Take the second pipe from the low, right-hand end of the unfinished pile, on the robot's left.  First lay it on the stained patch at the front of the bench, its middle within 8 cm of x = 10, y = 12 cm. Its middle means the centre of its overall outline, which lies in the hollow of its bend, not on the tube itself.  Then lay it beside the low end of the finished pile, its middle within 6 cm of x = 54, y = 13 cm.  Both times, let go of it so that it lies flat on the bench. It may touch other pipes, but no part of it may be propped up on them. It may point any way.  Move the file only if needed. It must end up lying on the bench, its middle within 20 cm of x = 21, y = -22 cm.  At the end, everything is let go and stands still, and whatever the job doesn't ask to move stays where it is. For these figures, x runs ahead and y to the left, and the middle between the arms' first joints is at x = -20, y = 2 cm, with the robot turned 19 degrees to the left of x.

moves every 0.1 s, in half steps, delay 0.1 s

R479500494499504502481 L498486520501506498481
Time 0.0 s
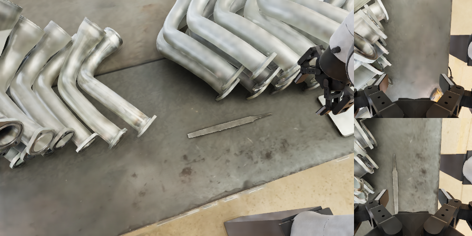C565 R582616320503600498530497405085e615530209 L398613270497600500527501404085e431530155

R458500488499510504481 L499474539501512498481
R415504478498520506484 L498452581502526494485
R379508472498528508492 L500440616502536492494
R349518474497532510500 L503442651501546490500
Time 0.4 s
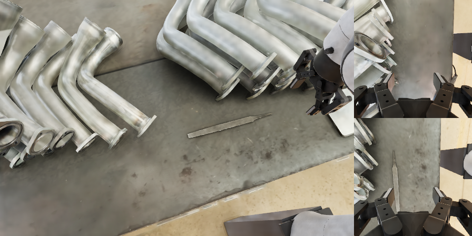C565 R571616317499600498522498403066e614530210 L397605279497600505515506401066e428528162

R335526481497536510500 L506450672497552487500
R329538493495536511500 L507476681496562484500
R329546502493538510500 L507498683497568482500
R330556514491536510500 L506522670497580481500
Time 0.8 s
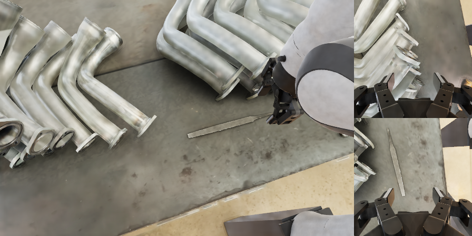C565 R550619314494600499508499400066e611528214 L398599299502600507490507401066e422524177

R329560523490536512500 L506536662500588479500
R328566528490536512500 L507552654503592480500
R327568532489538511500 L508562650505594481500
R325570532489538511500 L509580646505596481500
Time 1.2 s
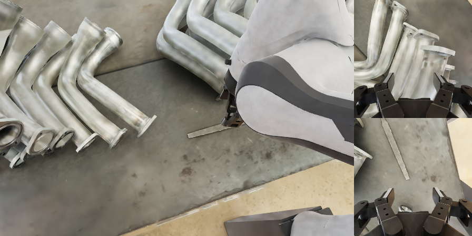C565 R527626316489599499491498400066e603524229 L398604320514599505449512415066e417524201

R323570531488538513500 L511592646507596481500
R321570531490538514500 L511604644505598481500
R321568531490538514500 L510610642505598481500
R320566533490536512500 L510614636503598480500
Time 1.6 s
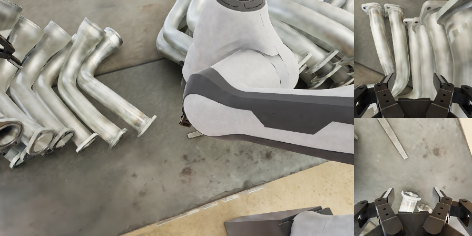C565 R503635320482598499473494404066e593524247 L400618339523597501417520449066e414531224

R320566533490536512500 L508618633504598478500
R318564534490536512500 L505624630503574482500
R316564533492538512500 L502632632502550484500
R314560533492538512500 L501634623499528487500
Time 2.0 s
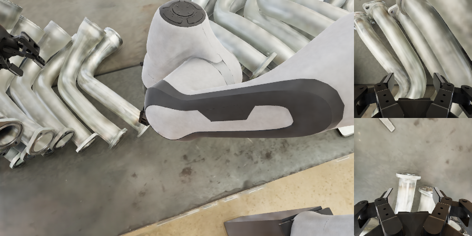C565 R479641323476597500458490410066e582529265 L400636356527596494405526485066e410546245

R314560533492538512500 L502634613499516489500
R324556534493536510500 L500608589498510491500
R334552534495532509500 L499584568498506493500
R367544531496526507500 L500546544498506493500
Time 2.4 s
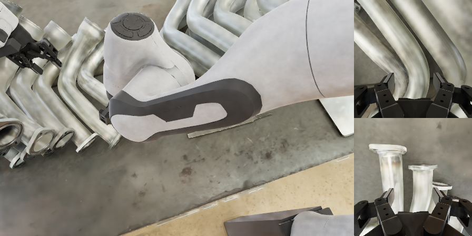C565 R456647325471596502444485419066e570539276 L400654369528596492404527490066e407563258

R392536528498522506500 L501518527498504493500
R431526522499514504500 L502500515498504493500
R459518520501510502500 L502496507498502493500
R479512515 L503498503497502495500
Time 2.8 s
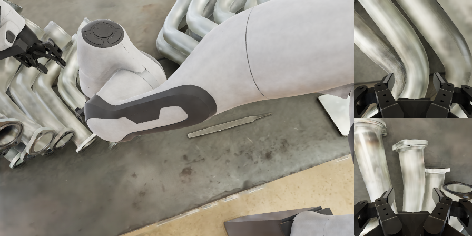C565 R444651327469595503438482424066e562546280 L400656372529595492404528491066e406570262

R488510513 L504504501497502495500
R491510510 L504506501
R492510506 L504508501
R493510504 L502506501
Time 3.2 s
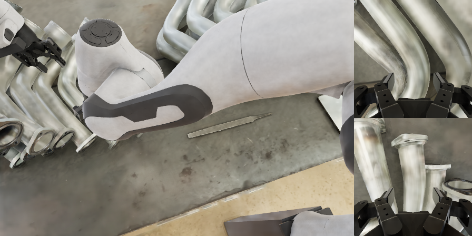C565 R443651328469595504437482424066e561547281 L400656372530595491405529491066e406572263

R493508502
R495506503
R497502503 L500494500
L501496498
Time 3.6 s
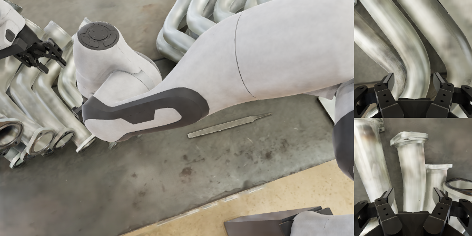C565 R442652329469595504437482425066e560548281 L400656372531595491405530491066e405573263

hold
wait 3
R494520498 L501520504
R484542498 L501542513
R476566497498498499500 L502568521
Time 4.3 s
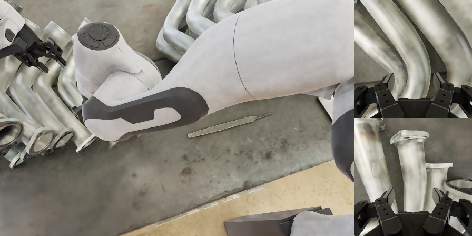C565 R442653329469595504437483425066e559549282 L400657372531595490405530491066e405574264

R467582499 L504588530
R468580501 L506586531
R469570506e455550504 L508578529
R473556507e461542499 L507564527
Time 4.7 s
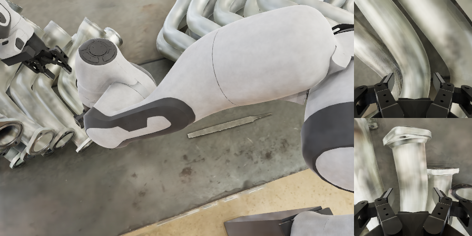C565 R439665328469595503437483424066e554555283 L402669373532594488405531491066e405581266

R474544505 L508550525505498504500
R479524502 L506532523507500504500
R485510502 L502518521507500504500
R491502504 L500510521507500504500
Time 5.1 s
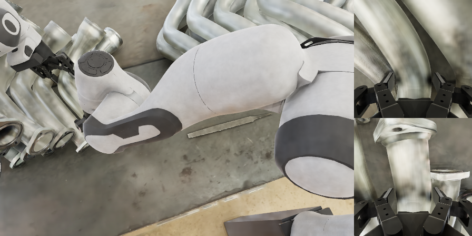C565 R436671328470595504437484424066e550559283 L403674373532594488406531491066e405585267

R495498505 L498506520507498504500
R495498503 L498506520505498504500
L499508518505498504500
L500508516505498504500
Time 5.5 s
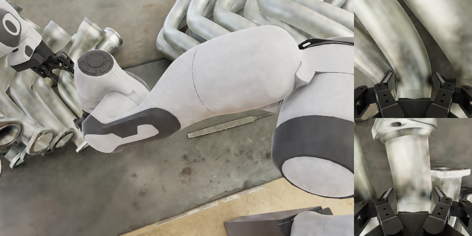C565 R436670329469595504436483425066e550560283 L403674374532594489405531491066e405585267

L501508511
L502506507
hold
hold
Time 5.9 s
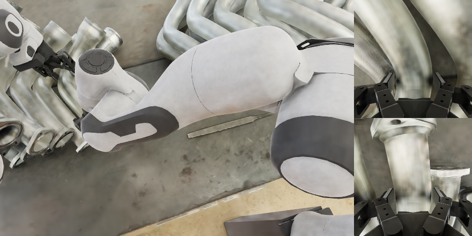C565 R435671329469595503437482424066e550560283 L403675376532594491405531492066e405586267

hold
hold
R502500499500500500460 L498500499498500501460
R502500499500500500460 L498500499498500501460
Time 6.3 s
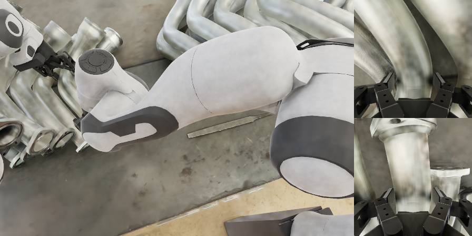C565 R435671329469595503437482424063e550560283 L403675376532594491405531492062e405586267

R502498499500500500460 L499500498498500501460
R501498498500500500460 L501500496498500501460
R500496494500500500460 L501500496498500501460
R500496494500500500460 L499500496498500501460
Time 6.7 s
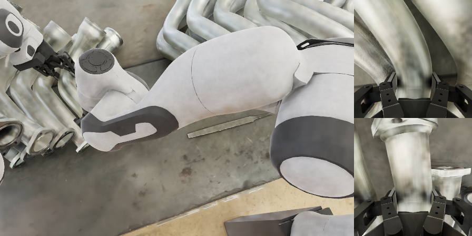C565 R435671329469595503437482424053e550560283 L403675376531595491405531492055e405586267

R502490494500500500460 L501494496
R504484495e499486483 L503488497
R505468495e504476478 L505472497
R509452496 L509456498
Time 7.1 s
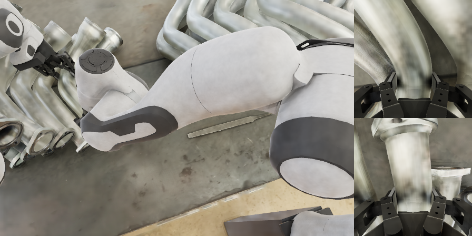C565 R435670329469595503437482424053e550560283 L403675376531595491405530492055e405586267

R513434497 L513440499
R515418498 L516422502
R516412500 L516416502
R516412500 L513416504
